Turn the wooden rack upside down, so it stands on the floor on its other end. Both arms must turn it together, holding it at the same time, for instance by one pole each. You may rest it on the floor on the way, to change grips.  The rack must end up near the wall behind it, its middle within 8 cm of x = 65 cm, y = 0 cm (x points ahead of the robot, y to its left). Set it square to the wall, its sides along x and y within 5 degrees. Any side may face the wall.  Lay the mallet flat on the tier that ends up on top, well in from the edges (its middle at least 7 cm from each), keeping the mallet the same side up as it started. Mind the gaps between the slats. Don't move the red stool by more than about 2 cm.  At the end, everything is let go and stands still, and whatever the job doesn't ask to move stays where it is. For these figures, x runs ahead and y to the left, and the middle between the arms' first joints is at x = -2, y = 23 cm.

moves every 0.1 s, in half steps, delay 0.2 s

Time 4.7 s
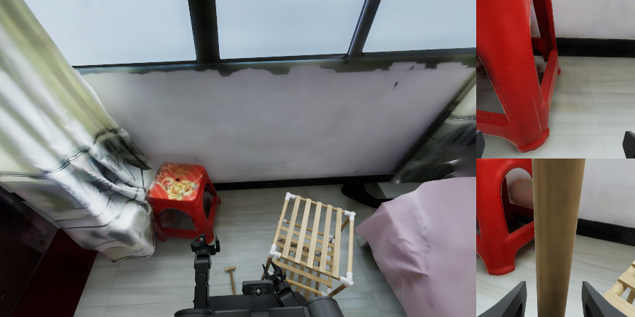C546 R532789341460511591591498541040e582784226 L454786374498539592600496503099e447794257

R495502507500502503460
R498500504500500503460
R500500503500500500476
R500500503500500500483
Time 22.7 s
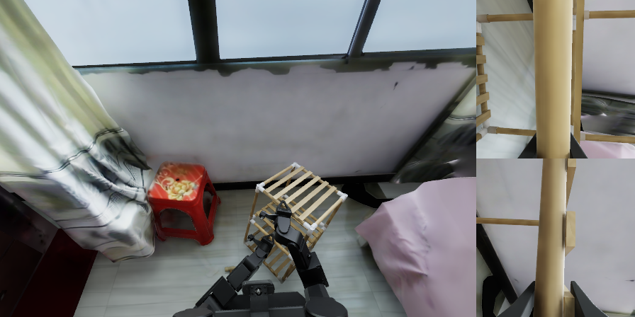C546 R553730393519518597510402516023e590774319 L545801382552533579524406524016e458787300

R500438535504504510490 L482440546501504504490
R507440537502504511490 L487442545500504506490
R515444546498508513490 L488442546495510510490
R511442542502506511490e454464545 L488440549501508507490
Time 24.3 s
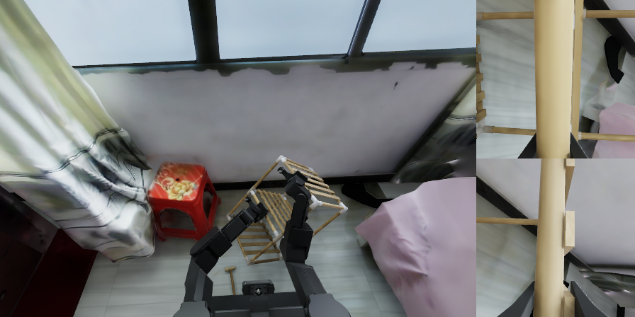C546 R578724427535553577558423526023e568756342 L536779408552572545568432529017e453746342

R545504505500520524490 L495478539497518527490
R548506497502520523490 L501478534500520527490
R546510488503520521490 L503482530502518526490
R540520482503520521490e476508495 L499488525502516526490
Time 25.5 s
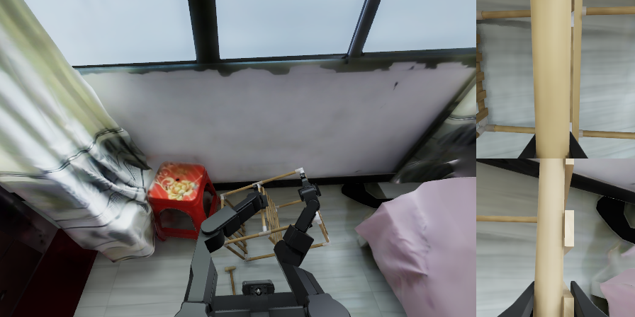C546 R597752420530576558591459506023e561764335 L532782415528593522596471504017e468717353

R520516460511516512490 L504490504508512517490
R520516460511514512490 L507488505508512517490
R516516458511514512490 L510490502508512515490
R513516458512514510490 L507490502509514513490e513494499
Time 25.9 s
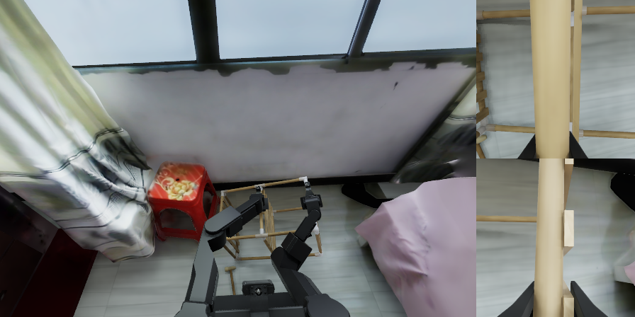C546 R599764412527579555595470496023e556770329 L531787414519596520598482494017e472716352

R512518459512514510490 L503492500508512515490
R511524455510512508490 L506502492506512513490
R511530452508512509490 L506506489506512513490
R511526455510512508490 L506502492508512512490
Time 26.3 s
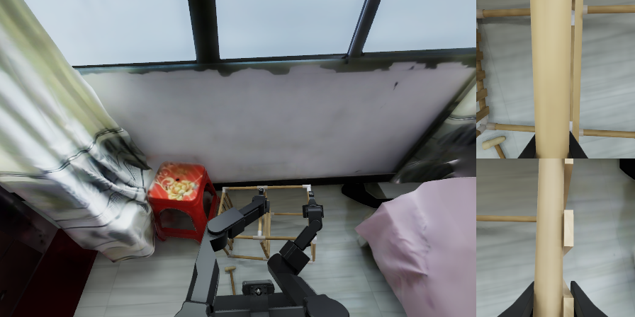C546 R600773403524580555597479487023e552776322 L531789412511597521599492486017e474717352

R510500478507508502490e504518475 L506490500505506506490e506496500
R509478495509504498490e523512487 L507480507506502503490e503492500
R511490485510504499490 L508486503506504503490
R513486488509504498490e521516478 L510484505507506502490e503492500
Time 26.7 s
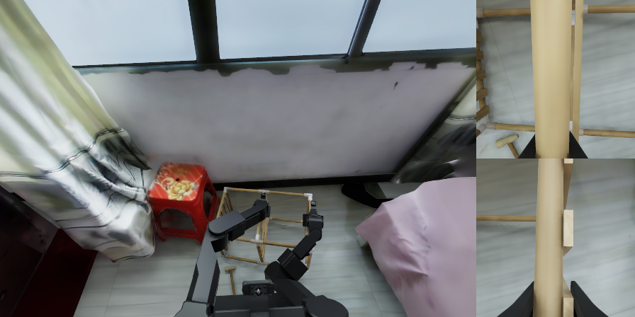C546 R600783396522582554597487480023e549781314 L530794409505598521598499480017e475718352

R511504474508508500490 L507494496505508506490
R510502478507506499490 L507494496507506507490
R509490486506504497490e517514480 L508486503507506505490e506492500
R504498483508504500490 L506488503508506506490
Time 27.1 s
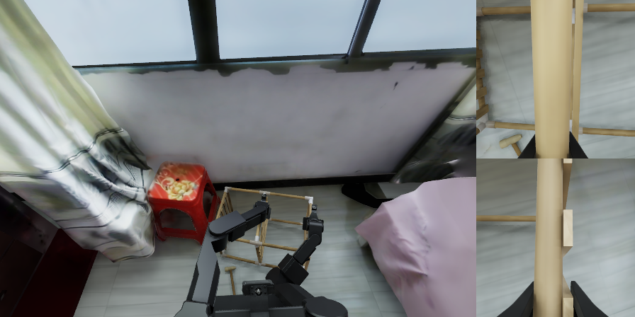C546 R600787392521581554597490477023e550784309 L530796407503598522597502477017e476719352

R506512471510506502490 L504494499510508508490
R508506473507506499490 L506494497508508506490
R506490489506502497490 L507488502506504503490
R506480503506500497490 L507478510
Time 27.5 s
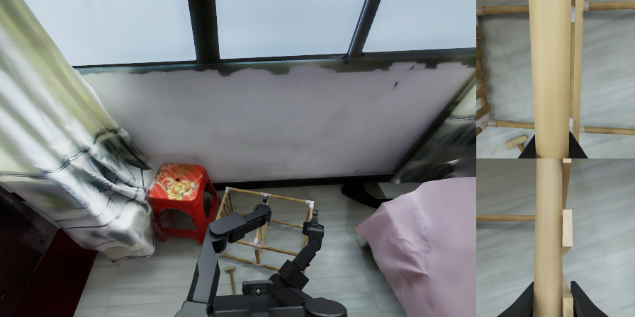C546 R599792387520581555596494473023e550787303 L530798405500597523596506473017e476720351

R505472509507500496490 L506472516506502500490
R505472509507500496490 L506472516506502500490
R505472509507500496490 L506472519508502500490
R505472509507500496490 L505472517507502499490
R505474509506500497490 L504476516
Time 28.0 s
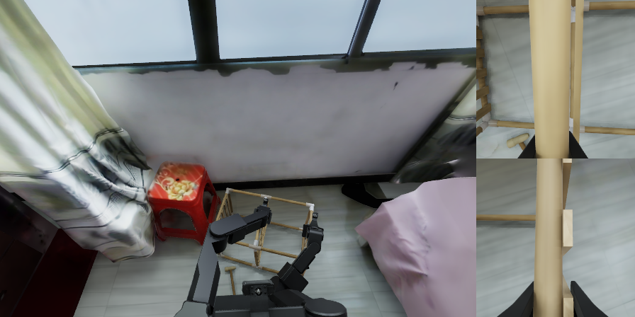C546 R599794385520581554596494473023e549787301 L530800403499597523596507472017e476721351

R505480506 L502482511
R503490503 L501490504
R503496500
R504498499
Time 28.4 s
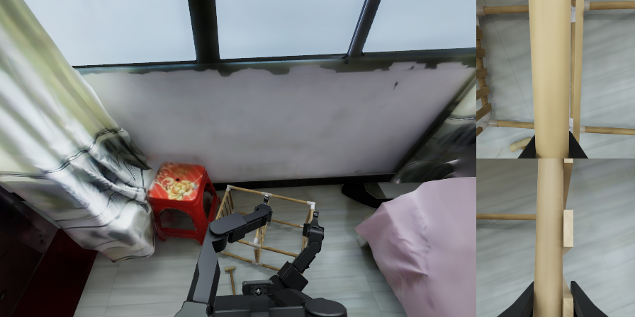C546 R600791386521580556596495472023e549787301 L531797405500597525595508471017e476719351

R504498499
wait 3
R503512497501500501490 L500506497500498503490
R503526494501498504490 L500514492501498504490
R503538492 L499524490501498507490
R503546489497500506490e529518466 L499532487500500506490
R501548489494500505490e533518465 L499534487498500507490
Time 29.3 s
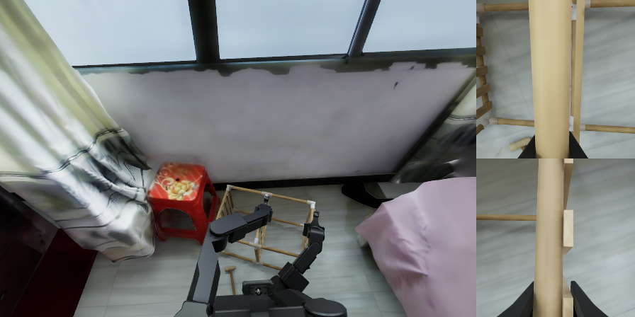C546 R600790387520578559596496473023e550788300 L531796405499596526596509473017e477719351

R502546487492498500490 L496540484497498506490
R496538493493498501490 L493536490
R497536494494500503490 L495532494
R497532494e525510477 L496530496
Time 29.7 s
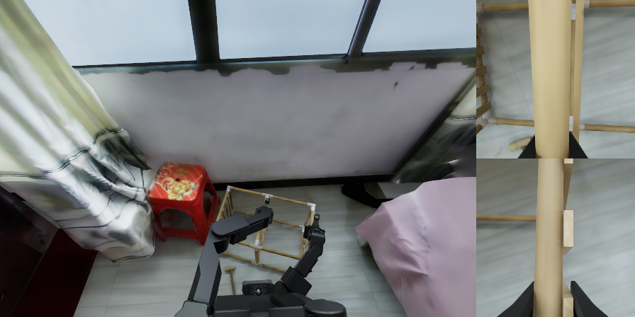C546 R601795385519578559596498473023e554790296 L532799404497596526596510473017e478721351

R497534494e532512473 L495532494
R500536492494498500490 L495536491e503530492
R495536494493498501490 L493534493e502530493
R496528496494498500490 L493528493
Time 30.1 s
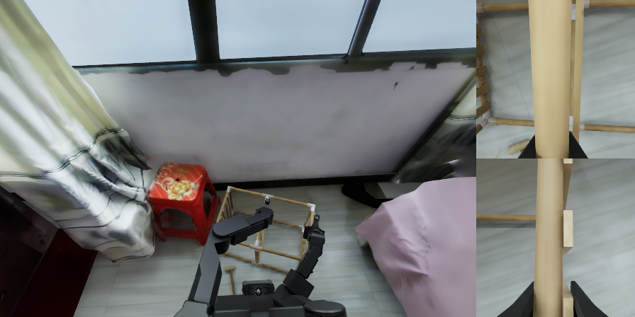C546 R601798386518578560596498473023e558791293 L532801404497596527596511473017e479722351

R496526493493498501490e512504486 L495524491
R498526491493500501490e512504486 L496522490
R502524490 L496522490
R498526491 L496522490
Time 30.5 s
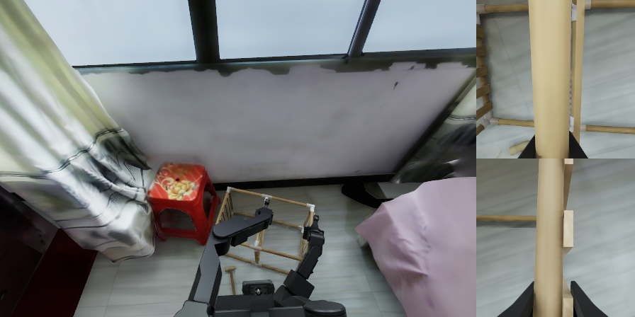C546 R601798386518578560596498473023e558792293 L532802404496596527596511473017e479724350

R497520494 L496522490
R497518494 L496518493
R496516493 L496518490
R497514494 L495516491
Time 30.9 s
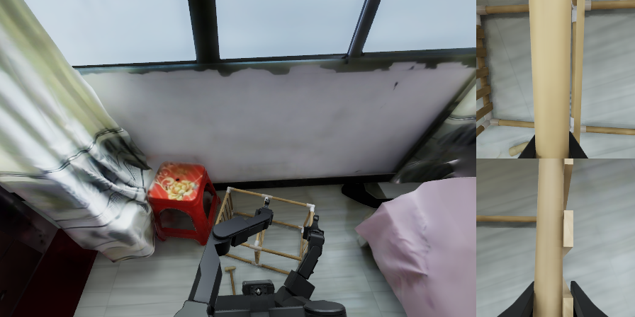C546 R601798386518578560596498473023e559792292 L532802405496596528596512473016e479724350

R497512494 L498512491
R497506497 L500506494
hold
hold
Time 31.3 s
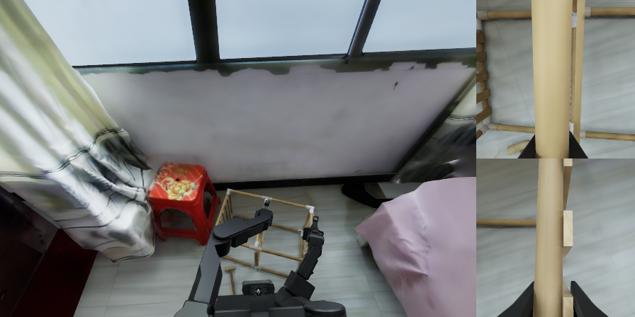C546 R600800385518579558596498473023e559792292 L531804404496596527596512473017e479726350

R500500500500500500527 L500500500500502500534
R500500500501500501527 L500500500500502500534
R497500500500498500524 L501498499500500500528
R499498501500498500505 L503498500500500500508
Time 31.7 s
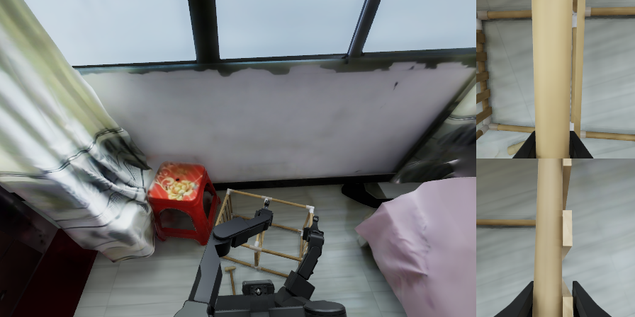C546 R601801385518579558596498473036e559792291 L531804404496596527596512473032e479726350

R500496503
R500496503
R500496503
R495470483503500500512 L499466493500500500514
R489444464503500500512 L501436483500500500514
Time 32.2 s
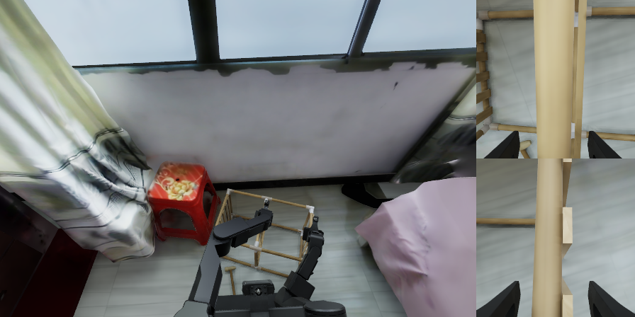C546 R601801385518580558596498473049e559792291 L531804404495596527596512473049e479725350

R478422458504496504507 L495412483506506495507
R464422460505488512500e515504487 L478410488507508493500
R454448485504482516500e527502494 L449448495508508490500
R457474504497476511500 L437476506510508488500e397508499
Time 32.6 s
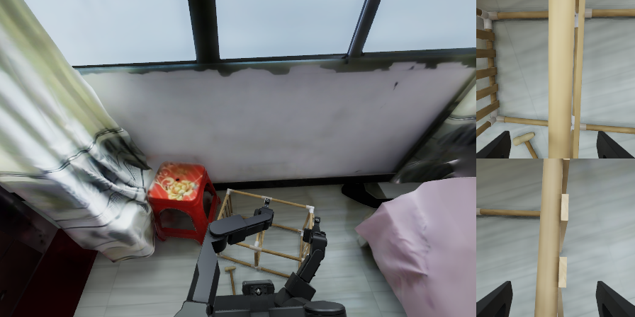C546 R598792378512581557597502476061e562792290 L530794401495596528596513474061e473720351

R471486513497484508500 L452492501505504490500e422518495
R476508506485480489500 L453502496502502490500
R440510520484484509500 L452504495505504487500
R432508524483474499500e630440542 L439502499508504488500
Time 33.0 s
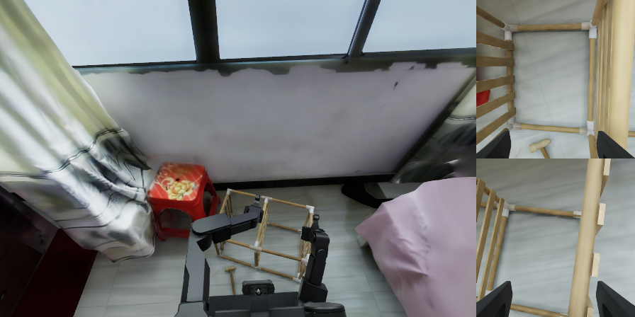C546 R591785379498581558598513486061e584790287 L517788404500594535596511473061e456718352

R439504528482486498500 L423506505508498490500
R430498536480492496500 L433502504508498490500
R429496538482490495500 L449500500506502489500
R436500534479494492500 L448498502508500490500
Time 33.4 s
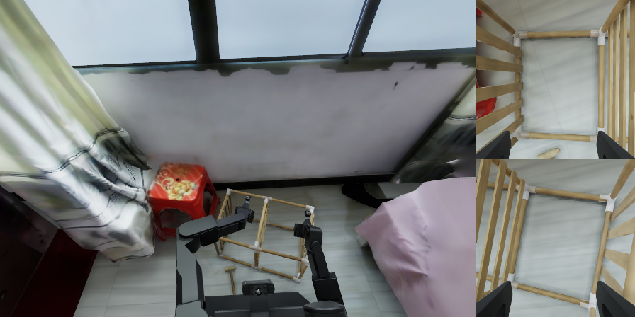C546 R579787383489588546598517492061e607779294 L505789406506591541596506473061e442721349

R432506532476498492500 L442500504509498492500e436524472
R440500535479500489500 L448502502507500493500e442526472
R439500534478502490500 L451506496506498492500
R439504531476504489500 L452500501507498493500
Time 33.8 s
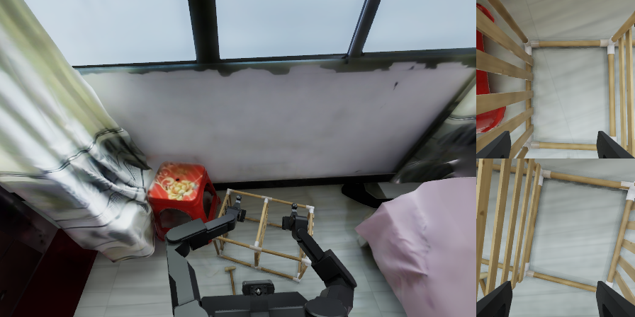C546 R565787389490594533599514490061e614761316 L494788408510588547596503473061e430723345

R445500531481504488500 L457496501507498493500
R432498529479504492500e435420589 L456498502507498493500
R421502526473506492500 L455502501507500493500
R439494531482504489500 L458502498507500496500
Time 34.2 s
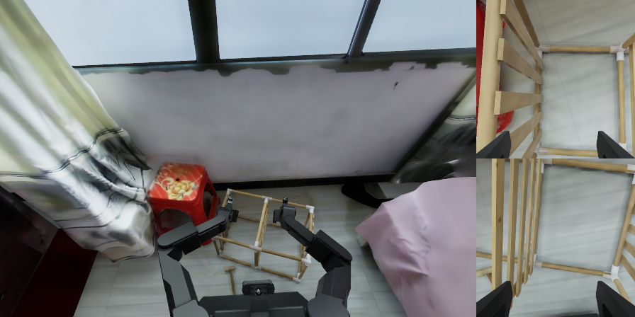C546 R557786394495598520598508484061e610746333 L485789409512585551597501475061e423725341

R442492528483504494500 L458500498506498497500
R454498520482508492500 L469498499506502495500
R454496520486506491500 L473500497506502495500
R454488520490502495500 L471502494504498496500
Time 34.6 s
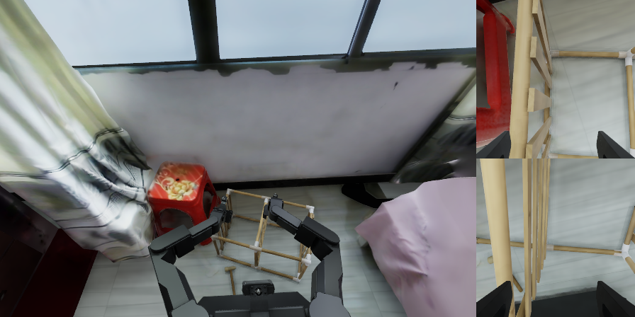C546 R544787398499600501598501478061e595732347 L477789410515582555597500475061e415726336

R464494514490502495500 L479500495
R474496510493504495500 L486498497503502497500
R476494509494502497500 L487496498e485514484
R474492507494500497500e461462517 L486500497504500499500e485514484
